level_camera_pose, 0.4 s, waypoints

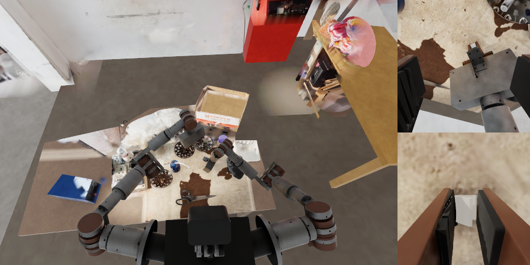R 36 1320 473, -20 98 10, 49 0 87, 14. L -45 1114 521, 15 98 -15, 80 -3 60, 60. Camera 1336, -2 88 48, 100 2 0
R509830368480598510549500587014 L489778380515598485580497560060

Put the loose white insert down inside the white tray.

R517822371480597510549501587010 L489778380515598486580496560060
